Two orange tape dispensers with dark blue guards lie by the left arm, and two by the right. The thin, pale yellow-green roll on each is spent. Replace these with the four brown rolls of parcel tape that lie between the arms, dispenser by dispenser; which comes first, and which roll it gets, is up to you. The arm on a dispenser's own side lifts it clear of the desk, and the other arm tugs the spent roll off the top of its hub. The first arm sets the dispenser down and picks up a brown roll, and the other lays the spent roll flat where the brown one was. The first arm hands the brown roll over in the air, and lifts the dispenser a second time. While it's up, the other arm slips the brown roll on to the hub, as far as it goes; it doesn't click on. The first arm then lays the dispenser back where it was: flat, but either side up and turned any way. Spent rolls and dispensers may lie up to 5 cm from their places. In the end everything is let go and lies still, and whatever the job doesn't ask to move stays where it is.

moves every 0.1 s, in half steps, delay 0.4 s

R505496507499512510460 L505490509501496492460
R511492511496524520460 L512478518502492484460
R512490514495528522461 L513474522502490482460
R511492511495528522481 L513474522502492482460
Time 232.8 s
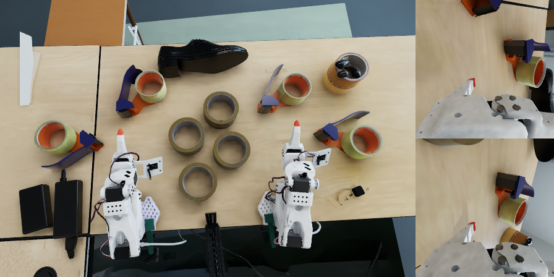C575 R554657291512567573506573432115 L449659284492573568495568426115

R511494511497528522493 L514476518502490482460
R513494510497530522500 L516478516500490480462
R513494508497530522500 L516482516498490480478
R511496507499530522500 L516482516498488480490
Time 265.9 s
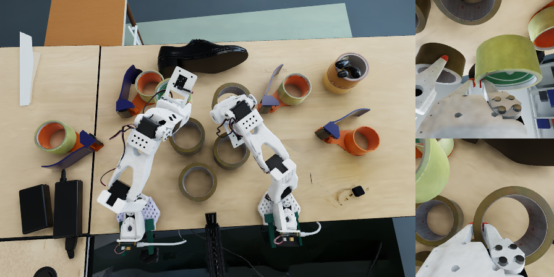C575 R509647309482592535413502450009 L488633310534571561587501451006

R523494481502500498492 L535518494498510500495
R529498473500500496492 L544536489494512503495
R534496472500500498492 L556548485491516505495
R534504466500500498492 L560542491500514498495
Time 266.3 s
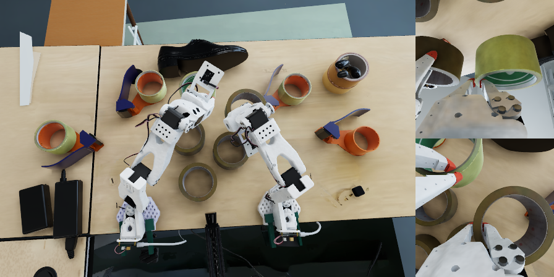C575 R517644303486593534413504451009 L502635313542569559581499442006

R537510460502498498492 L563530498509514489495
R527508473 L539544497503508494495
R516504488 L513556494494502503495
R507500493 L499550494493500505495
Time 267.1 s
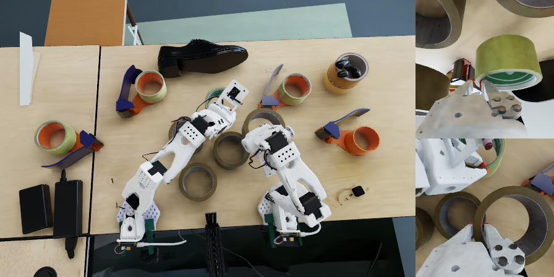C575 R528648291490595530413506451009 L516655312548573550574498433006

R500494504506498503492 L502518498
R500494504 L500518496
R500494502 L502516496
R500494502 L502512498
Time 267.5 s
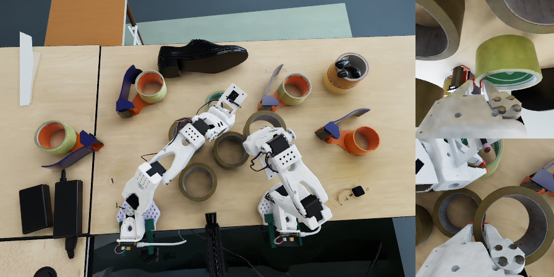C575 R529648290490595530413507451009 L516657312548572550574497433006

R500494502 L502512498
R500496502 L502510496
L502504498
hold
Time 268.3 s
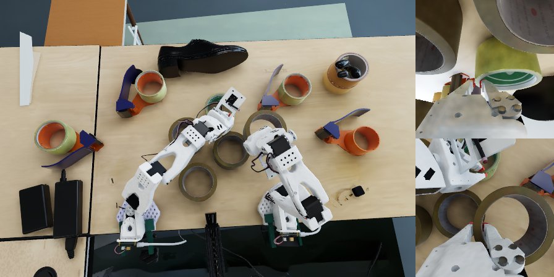C575 R529648290490594531414507450009 L516662312548572550574497433006

hold
R495498493498500502492 L503506494498502502517
R486498486496500503492 L505510489496502503517
R484502480492498501492 L505496491496502503514
R485504476490496499492 L500478498
R485506476490490497492 L493456495
R481506476490486497492 L488444486
R477506477493478495492 L476436485502500502500
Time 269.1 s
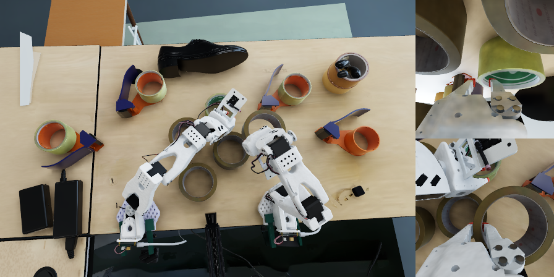C575 R527647290488594532413506450009 L517662311549572549574497432020

R474506479497472496492 L465440488
R482506484497480496492 L471458492502500504500
R478504483498476496492 L474466481501504508500
R470502482500466496492 L470458468499508510500
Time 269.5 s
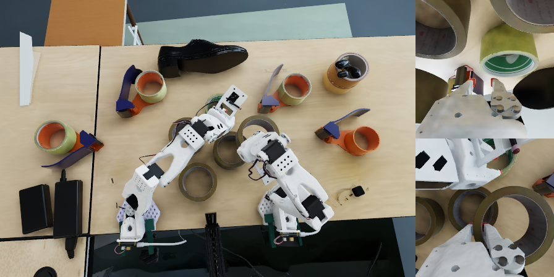C575 R523647285485595526419503442009 L515652309548573549574497432021

R466502480502462498492 L468454462501508508500
R464502480502462498492 L471462460501510508500
R464502478504462498492 L469470460499510510500
R466502478504462500492 L466474462499510510500
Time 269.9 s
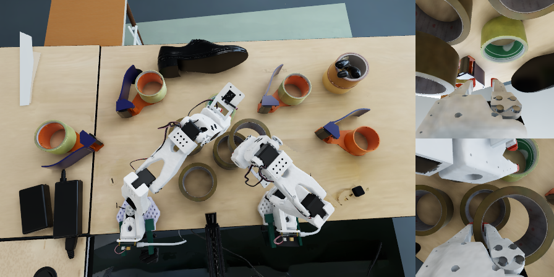C575 R519647282483596523429504430009 L511643305548573548572499430021

R466500478506462501492 L469480460499512512500
R465500476506462501492 L469486460499512512500
R467500474506462501492 L470490462501512510500
R467502472506462501492 L472494464501512508500
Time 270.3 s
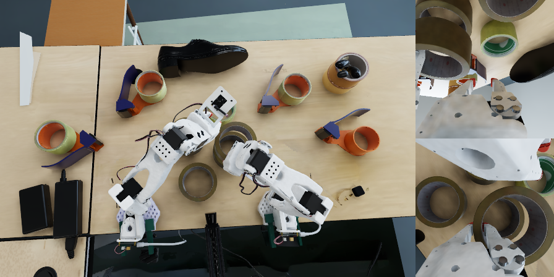C575 R512647278477595521450507414009 L504634298547574547568503427021

R473502475504468500492 L479508471499512510500
R477500477504472500492 L483520478497510512500
R488500486502484500492 L497534492497508510500
R495502493500494500492 L507538505500506504500
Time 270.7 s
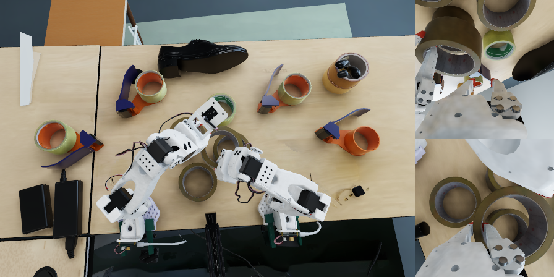C575 R505647274470594518475510404009 L498630290547576545562508422021

R498504498 L509532507
R498504498 L500526504500500502500
R498504496 L494524503
R498504496 L491524505500498504500
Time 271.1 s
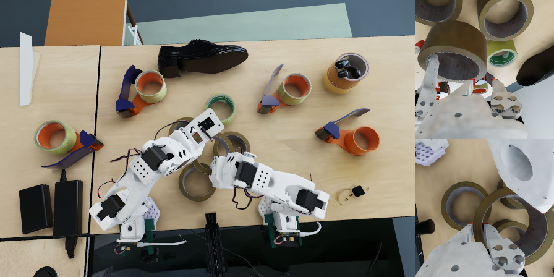C575 R501646270466593516489513401009 L497634287545579542558511419021

R500504498 L494516503
L494516501498498502500
L496516502
L494518501
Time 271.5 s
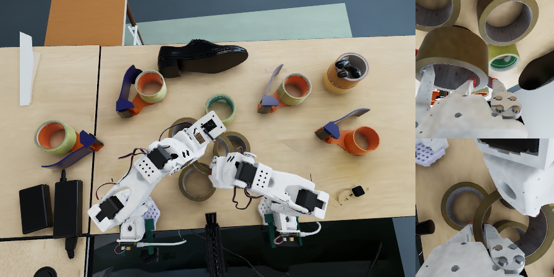C575 R501646270466593516489513401009 L497639288545578543557511419021

L496518502
L496514500
L494508499
L496504502
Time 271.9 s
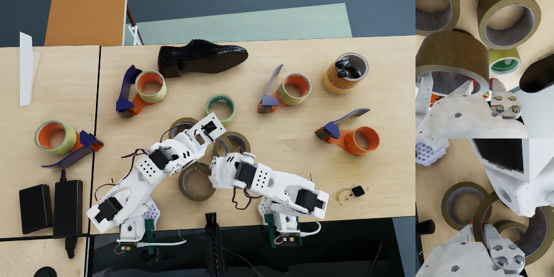C575 R501647270466593515490513401009 L497641288545578542557511419021

L496504502
L496504502
L496504502
L496502502
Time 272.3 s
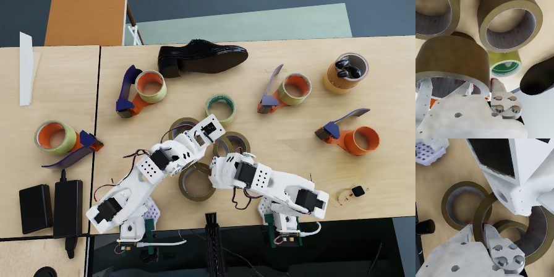C575 R501647270466593515490513401009 L497643288545579542557511419021

hold
hold
hold
hold
L498502504500498502478
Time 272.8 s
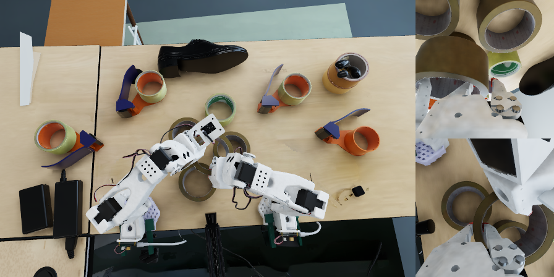C575 R501647270466593515490513401009 L497643289545579543557511419021

L495500509500496502478
L499498506500498500488
L502498502500500500491
L502500500500500500491
L502500498500502500491
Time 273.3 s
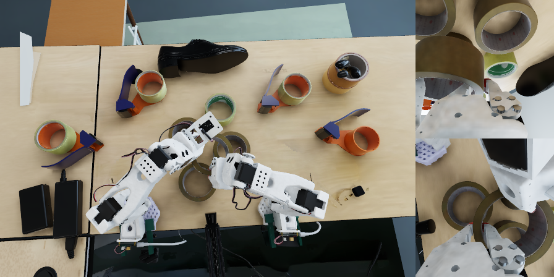C575 R501647270466593515490513401009 L496643290543579544559512420011

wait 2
R503504494497500496540
R503508490495502495540
R505492493497502496540
R509478493497500494534 L500494500
R511462491501500508521 L500494500
R511456491506500521511 L500494500
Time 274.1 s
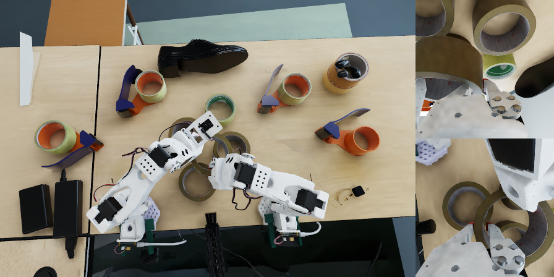C575 R501647270466593515491512401034 L495645290541581542560511420009

R515456496509504527500 L500492502502498496492
R516460502509508527500 L500492504
R516472514506514521500 L497492506500494496492
R517482524504522515500 L495488507500492496492
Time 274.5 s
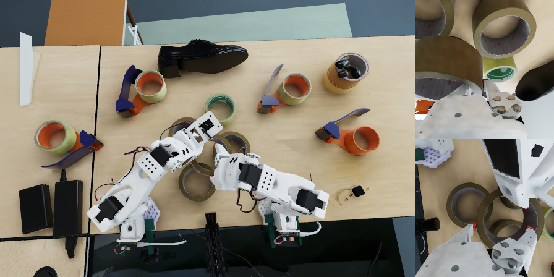C575 R502641269462591516490513401067 L495645290541581542559511420009

R518492530503526508500 L493486509500492496492
R518496532501528506500 L489484511503488494492
R520504537500530504500 L487486510500488496492
R519508541498532502500 L487486510500488496492
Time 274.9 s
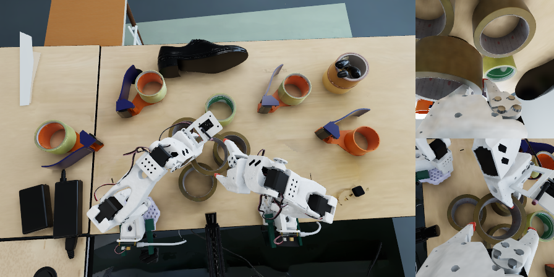C575 R505631270446581525480517404068 L495644290541581543560511421009

R523514543494534497500 L486484512500486496492
R525516543494536497500 L486486512500486496492
R529518544494536497500 L484486512500486496492
R531520544492538497500 L483488510498486496492
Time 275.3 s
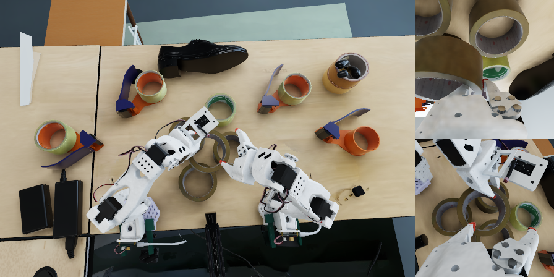C575 R509631277449578536463517409068 L493643291540580545565510424009

R535522543492540497500 L482486512500486496492
R539522541492538497500 L485486510500486496492
R544522540490538497500 L485484510500486496492
R546524538490540497500 L483484510500486496492
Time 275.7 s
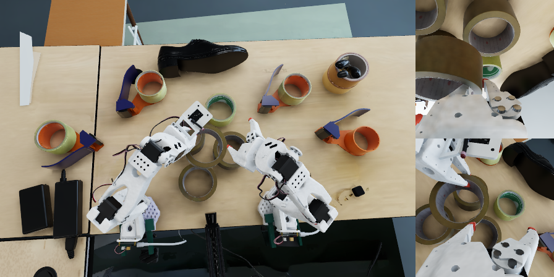C575 R514632286458578547442516420068 L490641293537580547571509430009

R548524536490540499500 L482486512501484494492
R550524532490540499500 L483488510500486496492
R553526529490540499500 L481486508500486496492
R555526525490540501500 L483486508500486496492
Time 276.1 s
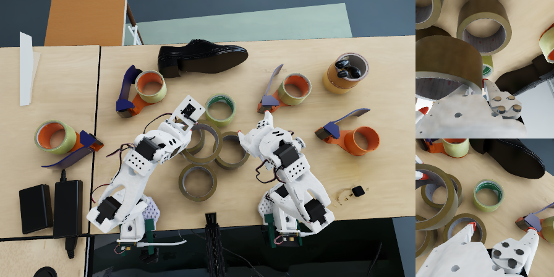C575 R523635295472580553423515438068 L486639295534580549576507436009

R558524521492540501500 L483484508500486496492
R560526517490540501500 L483484508503486494492
R561526513490540501500 L483486510503486494492
R561526509490540503500 L481486508500486496492
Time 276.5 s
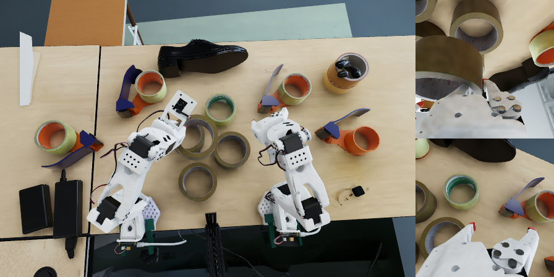C575 R533639301488582556409512461068 L483637296531580551582505443009

R562526504492540503500 L481484506502486496492
R564526502492540503500 L481486506502486496492
R563526496491540505500 L481486506502486496492
R563526492491540505500 L481484506503486494492
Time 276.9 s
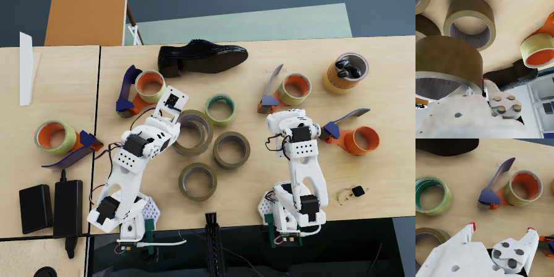C575 R547643306504585553401510491068 L479634297527579554587503451009

R558524489493538505500 L483486506503488494492
R548522488493532505500 L487486505504490497492
R538518488493526505500 L487488505502490496492
R521514492496516503500 L494490503502494496492
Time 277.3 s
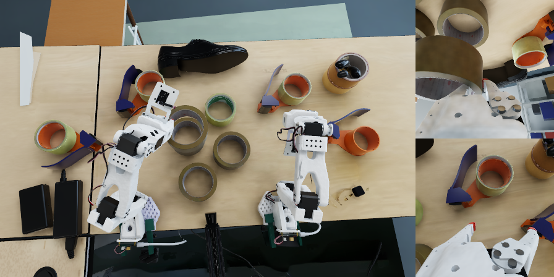C575 R559646306514586549401508514068 L476633298524579556591502458009

R517514492496512503500 L494492503502494496492
R519512490496514503500 L494494501502494498492
R520512488496514503500 L494494501502494498492
R515512492498512504500 L494492501502494496492
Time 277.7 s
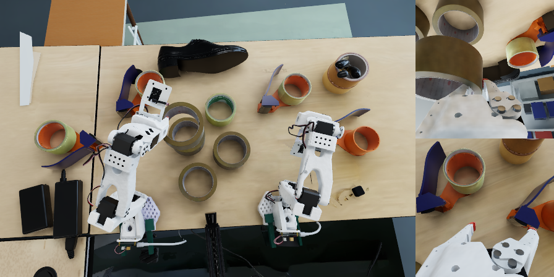C575 R568649304522588543406507533068 L473631299522578558593501463009

R515512492498512504500 L494492503502494498492
R515510492496512503500 L494490503502496498492
R513512492496512503500 L496492502502496496492
R511510493498510504500 L496496503
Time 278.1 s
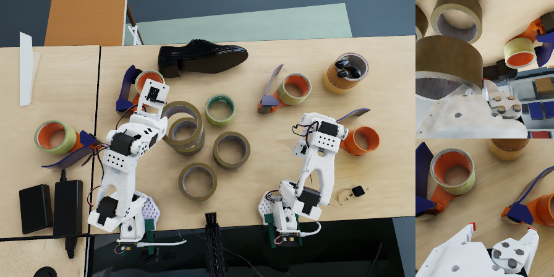C575 R572650302524588541408506540068 L472631299521578558594501465009

R507508495498506502500 L498498502
R502508496 L498498502
R502506496
R502508496
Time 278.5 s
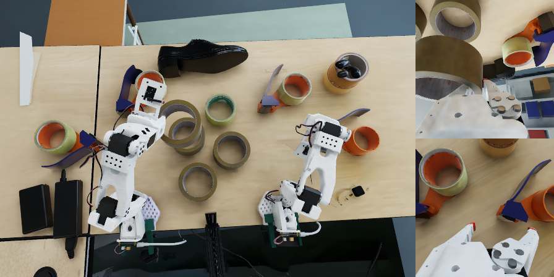C575 R574651301525588539411506545068 L471630298521578559594500467009

R500508496
R500504496
hold
hold
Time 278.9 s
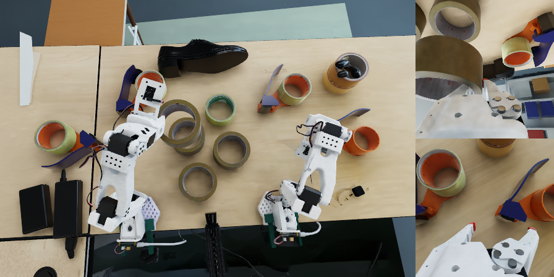C575 R575651301526588539411505546068 L471630299520578559595500467009

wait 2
R524500489500514500500
R545502477500526500500
R536508486500520500500
R518516500502508500500
R511528507
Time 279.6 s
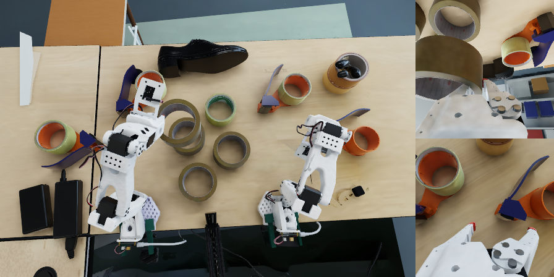C575 R576652300526589538413505549068 L471630299520577560595500468009

R513534512
R507524507
R505520507
R507520509
